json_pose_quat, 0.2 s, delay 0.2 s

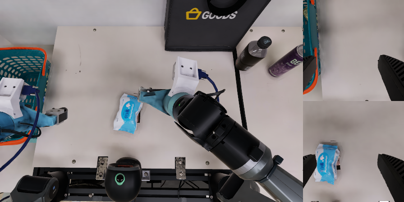R 253 -87 341, 43 15 -89, -11 -97 -21, 94. L 219 273 309, 43 -3 -90, -9 -100 -1, 94. Camera 99 -49 827, 28 1 -96, 1 -100 -1
{"right": {"position": [0.253, -0.087, 0.341], "rotation": [0.093, -0.969, 0.076, -0.214], "gripper": 0.094}, "left": {"position": [0.219, 0.273, 0.309], "rotation": [0.004, 0.974, -0.043, 0.223], "gripper": 0.094}}

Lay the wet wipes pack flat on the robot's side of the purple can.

{"right": {"position": [0.241, -0.039, 0.310], "rotation": [0.086, -0.973, 0.093, -0.191]}, "left": {"position": [0.223, 0.287, 0.312], "rotation": [0.014, 0.971, -0.049, 0.234]}}
